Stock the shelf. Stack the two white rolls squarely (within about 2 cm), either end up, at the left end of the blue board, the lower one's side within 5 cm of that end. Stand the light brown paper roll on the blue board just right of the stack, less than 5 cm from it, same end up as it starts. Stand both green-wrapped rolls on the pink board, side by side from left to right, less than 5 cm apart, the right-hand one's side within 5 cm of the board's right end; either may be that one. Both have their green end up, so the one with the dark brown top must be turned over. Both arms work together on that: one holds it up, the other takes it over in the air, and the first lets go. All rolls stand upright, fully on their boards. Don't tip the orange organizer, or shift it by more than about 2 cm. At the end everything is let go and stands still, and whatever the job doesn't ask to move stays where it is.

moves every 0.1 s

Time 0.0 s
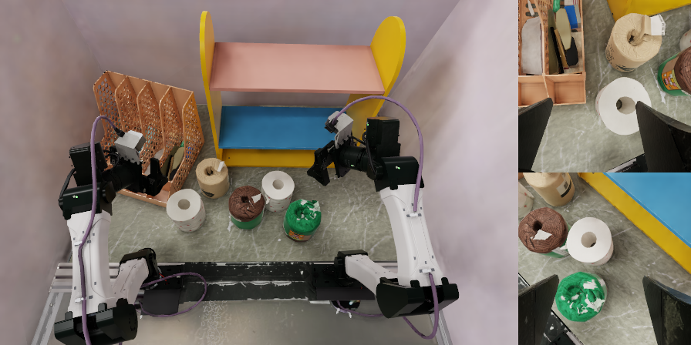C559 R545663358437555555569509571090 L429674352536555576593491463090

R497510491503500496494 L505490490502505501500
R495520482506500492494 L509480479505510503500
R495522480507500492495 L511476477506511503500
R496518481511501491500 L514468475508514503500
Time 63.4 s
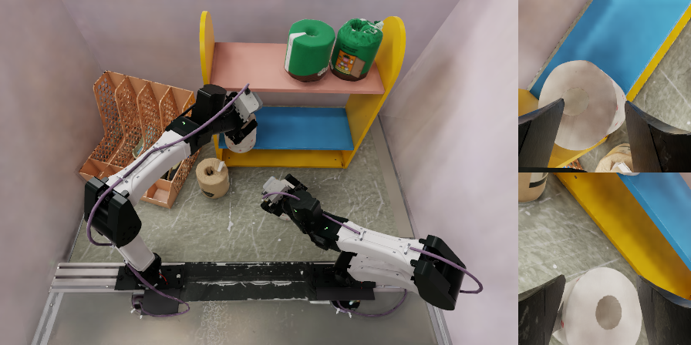C559 R520700357450531581563449559076 L493665396563545564555533423065

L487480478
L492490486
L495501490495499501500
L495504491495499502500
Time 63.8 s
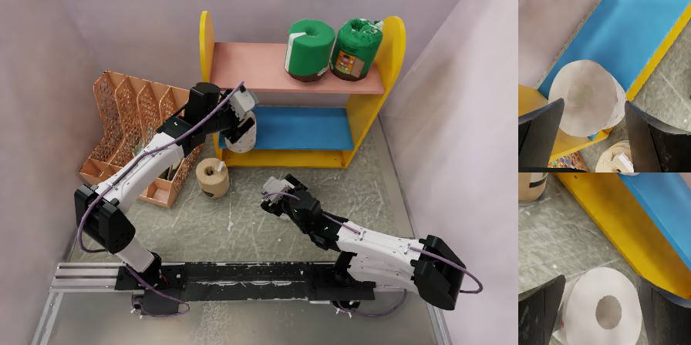C559 R520700357450531581563449559076 L492661393563542565556534424065

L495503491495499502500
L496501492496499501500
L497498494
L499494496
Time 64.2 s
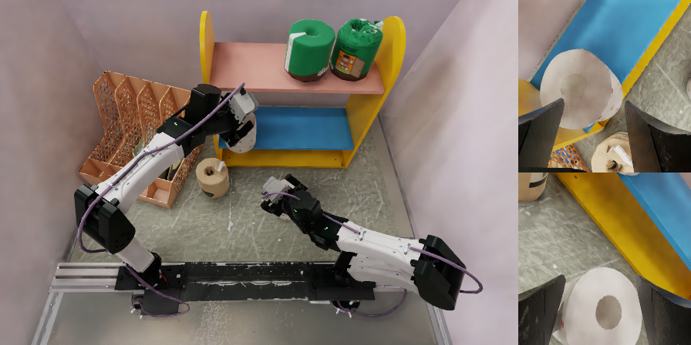C559 R520700357450531581563449559076 L491663392562547563555531422065

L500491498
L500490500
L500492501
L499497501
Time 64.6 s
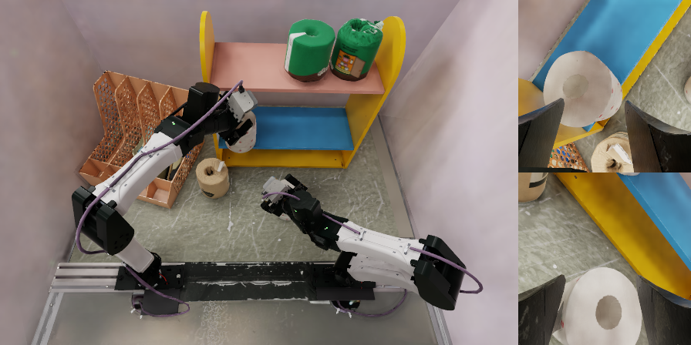C559 R520700357450531581563449559076 L490661391562546563556531423065

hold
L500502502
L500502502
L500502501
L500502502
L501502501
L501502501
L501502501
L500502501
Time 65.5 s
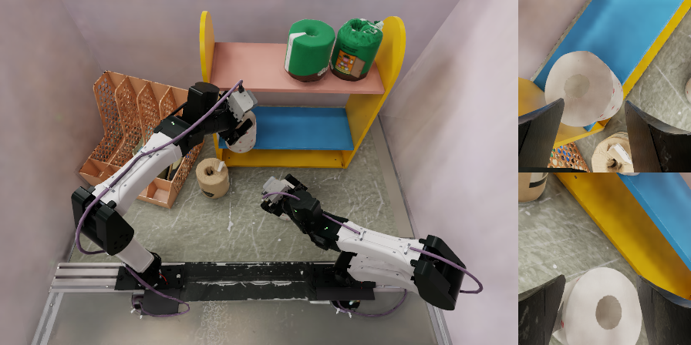C559 R520700357450531581563449559076 L490661391562546564556531423065

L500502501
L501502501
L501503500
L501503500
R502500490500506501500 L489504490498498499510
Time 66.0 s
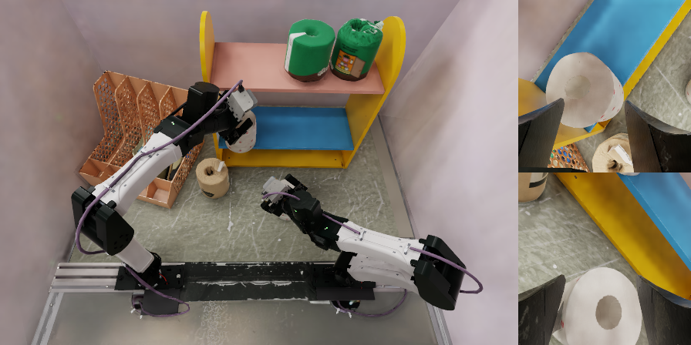C559 R520700357450531581563449559076 L490660391562545564556531424066

R504500479500511500500 L477505481496496498510
R507500473500516501500 L470504473495495498508
R519498482500521501500 L465496470496494496500
R529496493501526502500 L464496468495493495500
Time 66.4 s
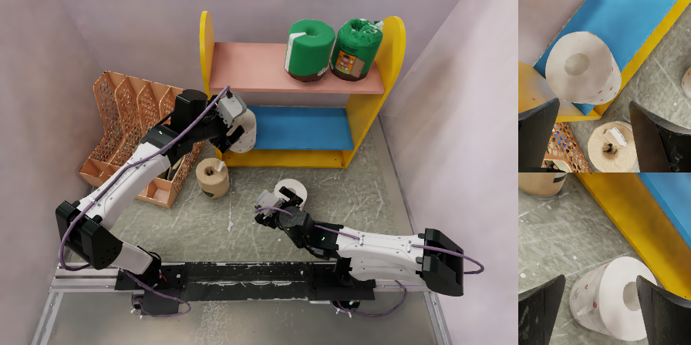C559 R517702348453533582564448557076 L483660384560544566561529426075

R533495500501528502500 L463504466492493496500
R527495501502522502500 L463510465490493497500
R520496502502516502500 L464512465489494497500
R516498504502511501500 L465515464489494497500
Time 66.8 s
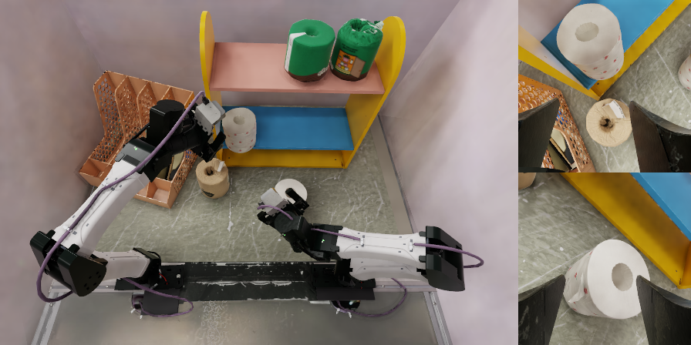C559 R522701347466532589573449546076 L471658375556543570568524431075

R512498504501508501500 L466515463489495497500
R510498503501507501500 L467515462488495497500
R508498503501506501500 L468515462488496497500
R506498502501505501500 L468516462487496496500
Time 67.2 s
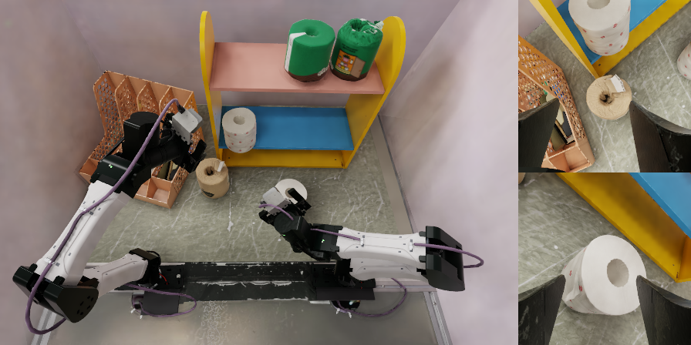C559 R524701348470531590575449542076 L459658366552544573574519436075

R504498502501503500500 L468518461487496496500
R502498501 L469518461487497496500
L471518460486498496500
L473518460486498496500
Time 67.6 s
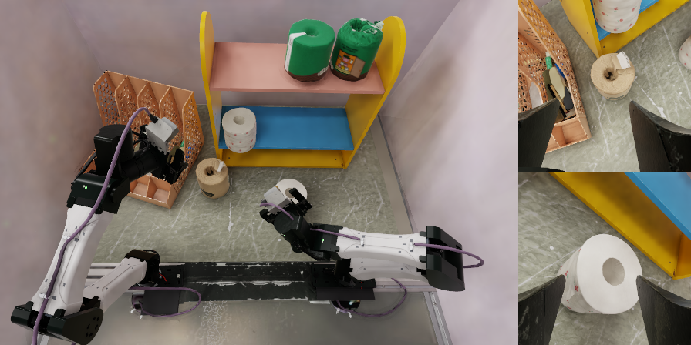C559 R525700348472530591576449540076 L447658357547545576581512443075

L477519463486500496500
L486519468488502497500
L491518472489504497500
L495516475490505497500
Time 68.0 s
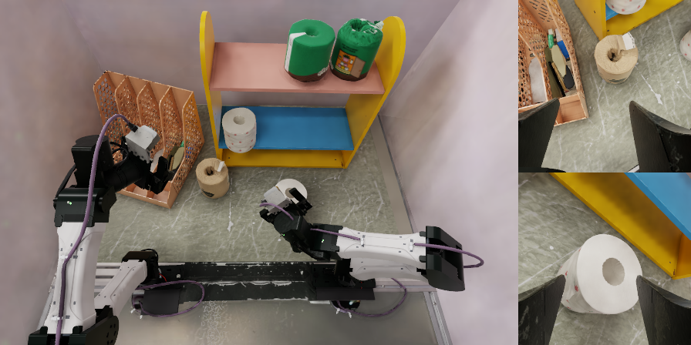C559 R525700348472530591576449540076 L439659349544547576585507447075

L495514478490505497500
L496512480491504497500
L500509482493505497500
L502505483495506498500
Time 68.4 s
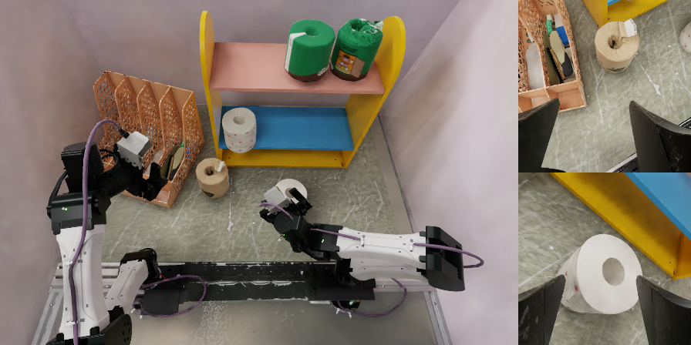C559 R525700348472530591576449540076 L435661345543550575586503449075

L502503485496505498500
L501502486496505497500
L501500486496505497500
L503499487497505497500
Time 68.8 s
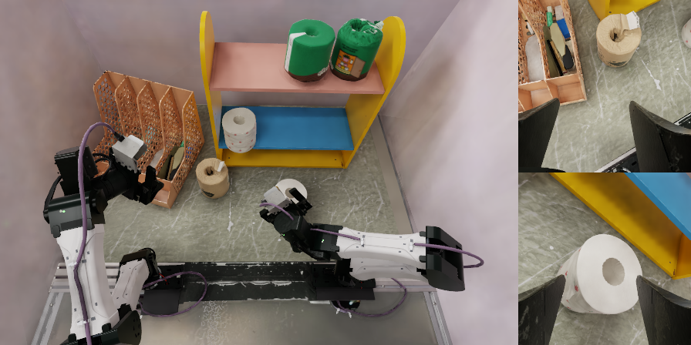C559 R525700348472530591576449540076 L433662343542551575587502450075

L507498490497506497500
L509499492497506497500
L508499493498505497500
L507499494498505497500
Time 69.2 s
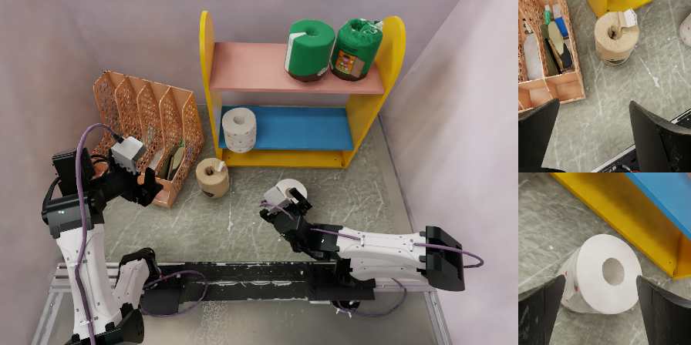C559 R525700348472530591576449540076 L433663342543551574586502449075

L507498495498505497500
L506499496498504498500
L505499497498503498500
L503501499
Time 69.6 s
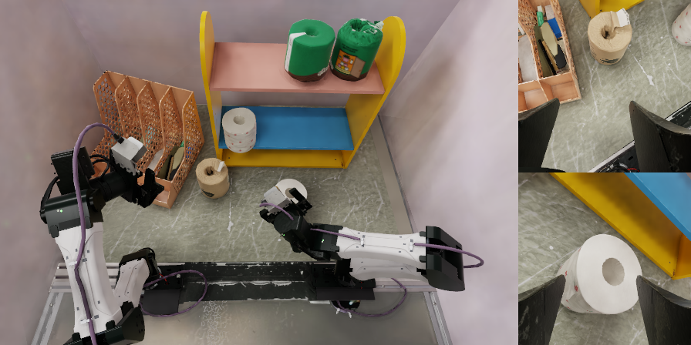C559 R525700348472530591576449540076 L434662341547551572584499446075

hold
hold
hold
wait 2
R498509507
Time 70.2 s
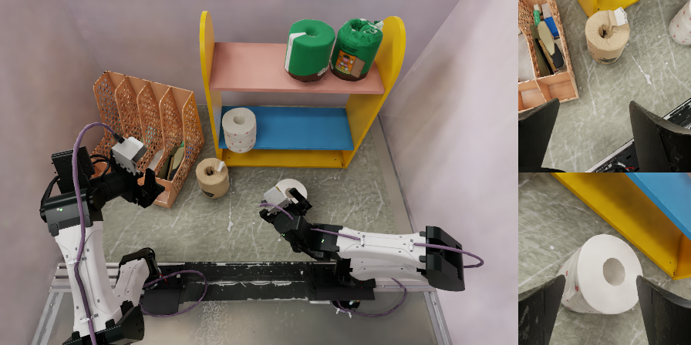C559 R525700348472531591576449541076 L435662341547552571584498446075

R497518514
R496527518
R497534518
R497533512
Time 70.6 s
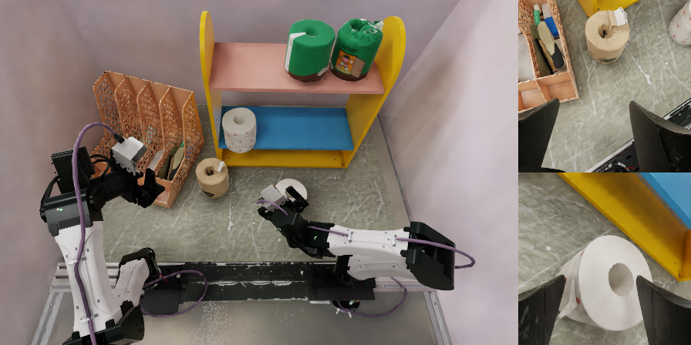C559 R524708353474533591575447540076 L435662341547552571584498446075

R496526508501498504500
R495523506502499505500
R497523505502499504500
R500517504501500503500
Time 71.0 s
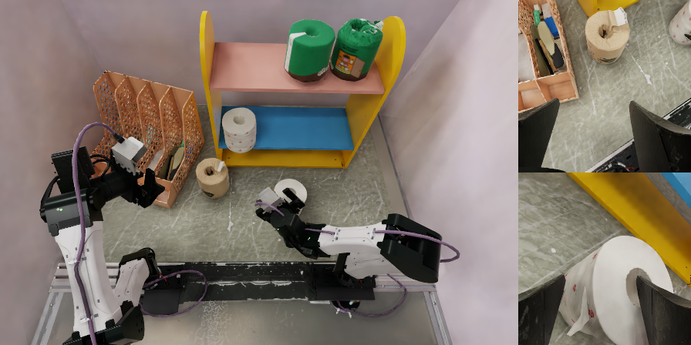C559 R522714355472531591575448540076 L435662341547552571584498446075

R504512502
R508509500499500502491
R510508500499500501491
R510508500499500500460
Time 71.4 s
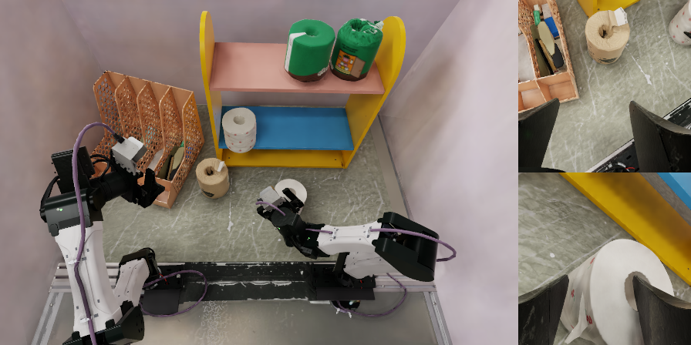C559 R522713356472529592577449539064 L435662341547552571584498446075

R509509498498500499460
R507510497498499499460
R509512497498500498460
R508497497498500498460
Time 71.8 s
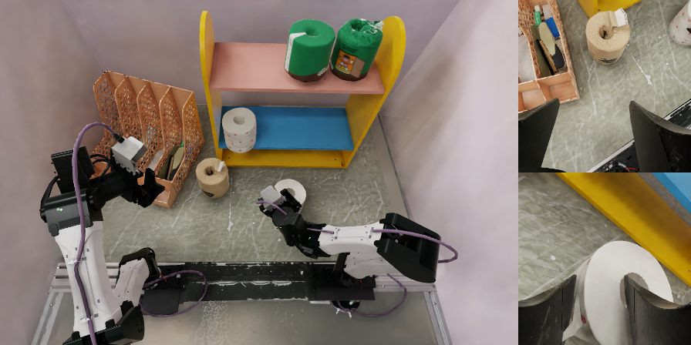C559 R522713356470528591577450540050 L435662341547551572584499446075

R508482497498500497460
R499462498499496497490
R488444501500493498460
R475434503501489499460
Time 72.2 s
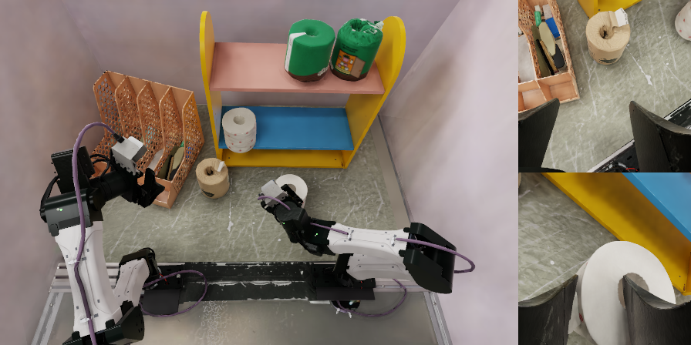C559 R520701356466528590576451544046 L434662341547551572584499446075

R471433503502487498460
R470436502502485496460
R470437501502485496490
R468434502502484497490
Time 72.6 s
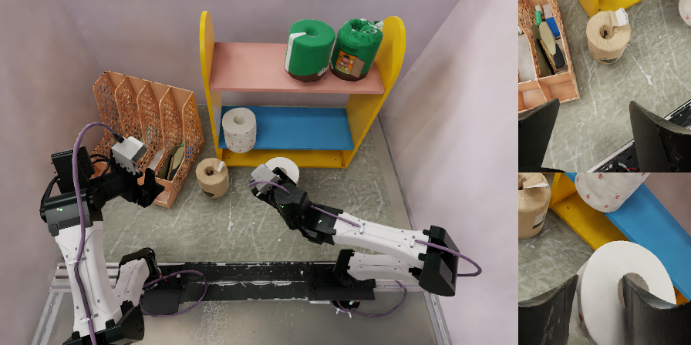C559 R511680356454526585570451552046 L434662341547552572584499446075

R466434502502484497490
R463438507502483497490
R461441511502482497490
R457445519503482498490
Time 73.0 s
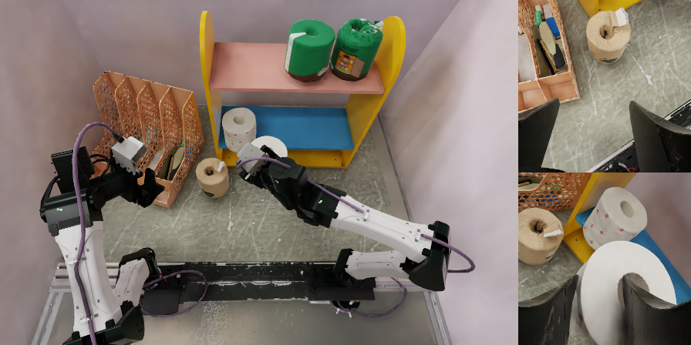C559 R500660359442525578561450561046 L434662341547552572584499446075

R454447524503482499490
R455456525504483500490
R459462524504484500490
R473475514503488501490
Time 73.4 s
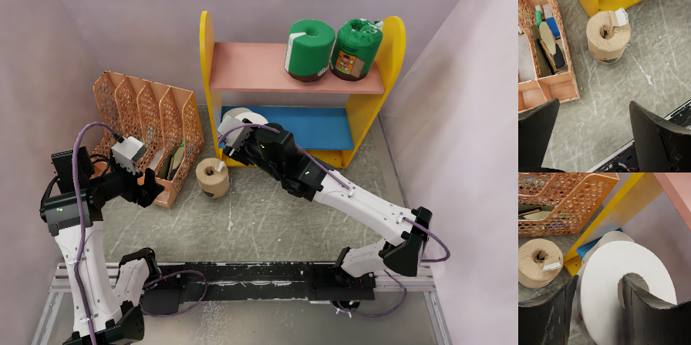C559 R487649368433525570552448568045 L434662341547552572584499446075

R484482506503491501490
R493486500503494502490
R496485499503497503490
R497483501504498503490
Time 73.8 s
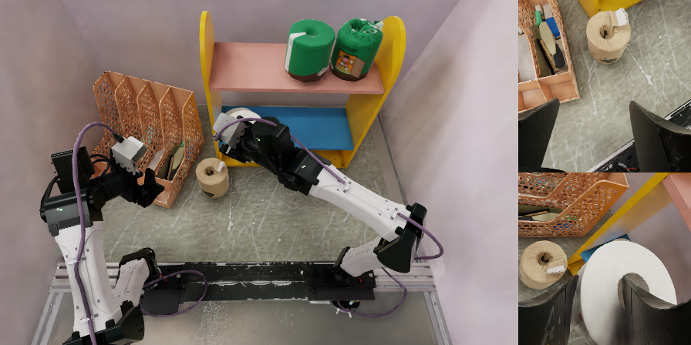C559 R485649368430528566547448572045 L434662341547552572584499446075

R498482502504499504490
R498483502504499504490
R498488503503500503490
R498492502502500503490
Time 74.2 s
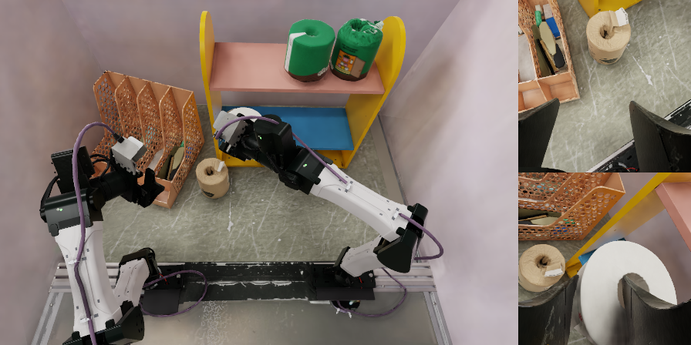C559 R485647368429526566547447571045 L434662341547552572584499446075

R498493502502500503490
R498494501
R499496501
hold
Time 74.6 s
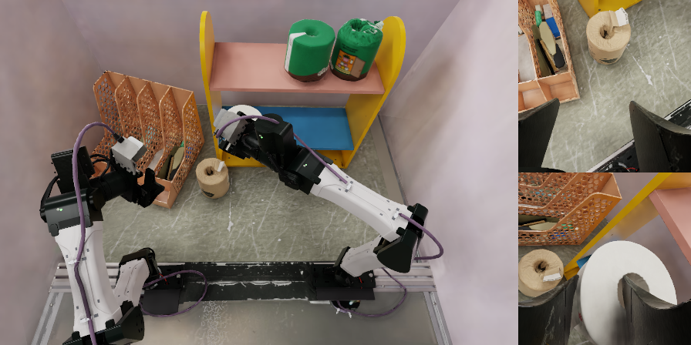C559 R484645369428523566548447570045 L434662341547552572584499446075

hold
hold
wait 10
R498500511
R497499523499501501490
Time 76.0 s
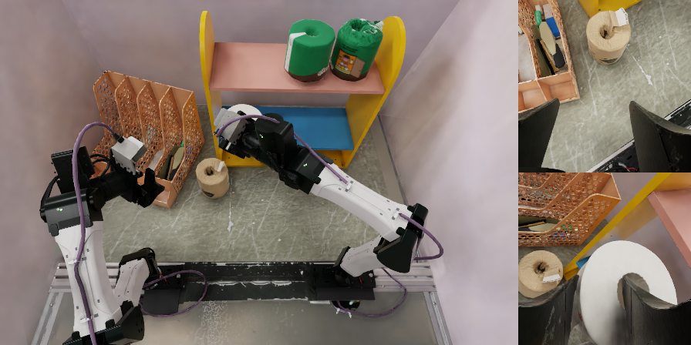C559 R485644370428522566548448570045 L434662341547552572584499446075

R494500534
R492503538498501502490
R490505537498499503490
R489502535499498504490
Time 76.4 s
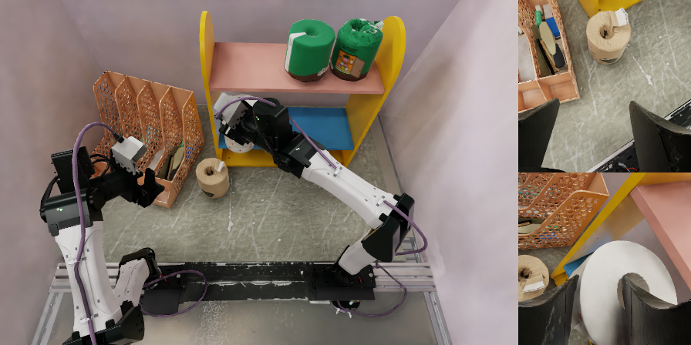C559 R484647382430524568550449570045 L434662341547552572584499446075

R488499535500498505490
R488497534500498505490
R489501528500498505490
R491507523500498504490
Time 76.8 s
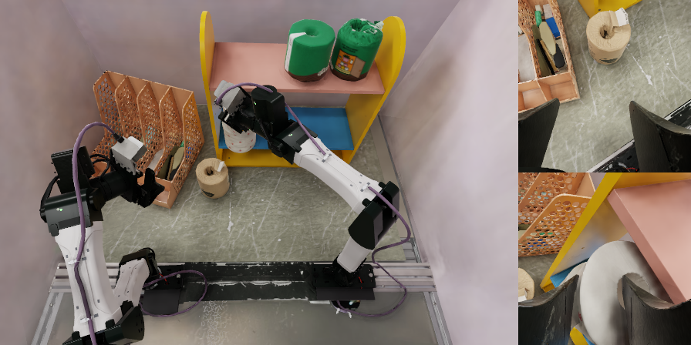C559 R482649393430523567551451570045 L434662341547552572584499446075

R493510516500498503490
R493510513500498503490
R494510509
R495511506
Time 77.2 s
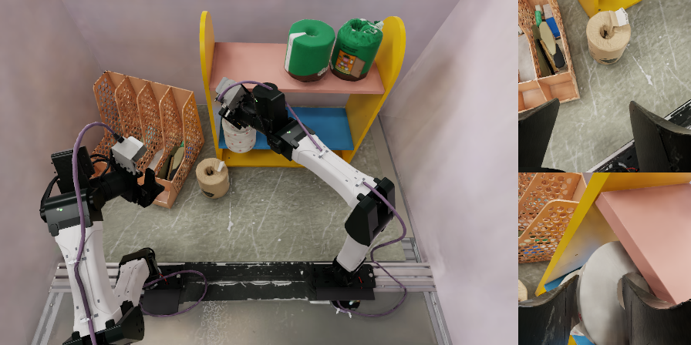C559 R481649397428520567552451570045 L434662341547552572584499446075

R496511503
R496510501
R497510501
R497509501
R499505497498500500514
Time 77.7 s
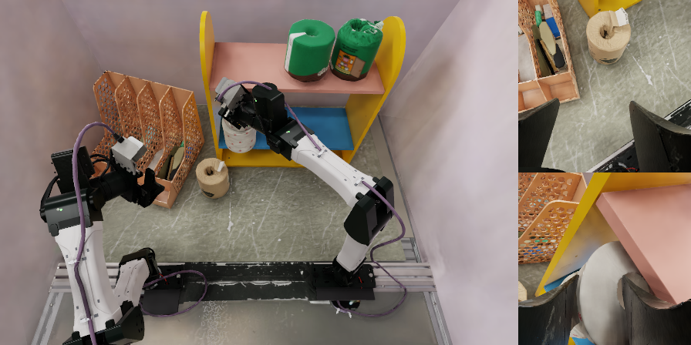C559 R481649397428520567552452570044 L434662341547552572584499446075

R502500493498500499512
R506495487498500499520
R510491481498500499509
R515489470499501499508
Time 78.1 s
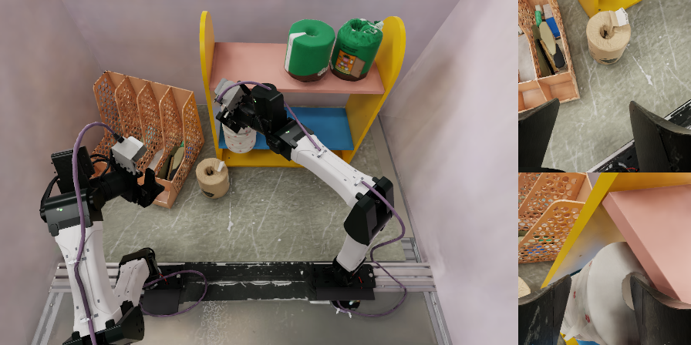C559 R480649396427520565551452572063 L434662341547552572584499446075

R520485460
R524487452
R523491451
R518508459502504492519
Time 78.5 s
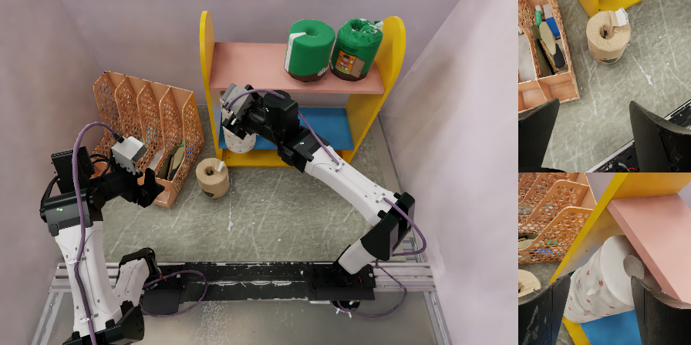C559 R485641384426515566552451570067 L434662341547552572584499446075

R514524468506507485519
R510535477510509479514
R509536483515511477500
R512529489518512477500
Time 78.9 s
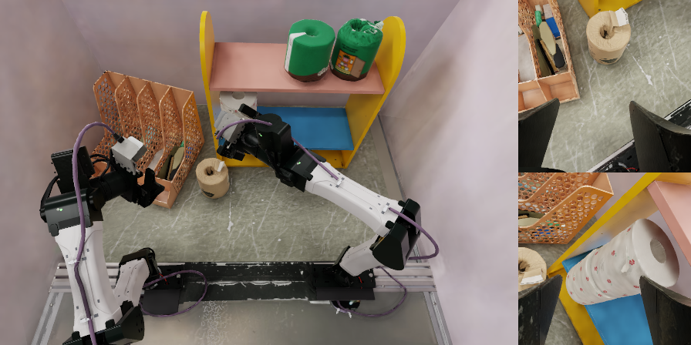C559 R485652376431521569545438564083 L434662341547552572584499446075

R514521491521512478500
R515514494523512480500
R515513496523512480500
R514514498523512480500
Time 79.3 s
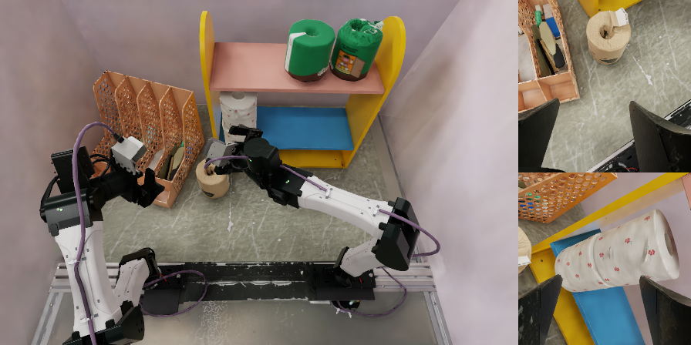C559 R485660373439520577535419548083 L434662341547552572584499446075

R512515500523511480500
R510519503523511479500
R508525506522511478500
R506527508520511478500
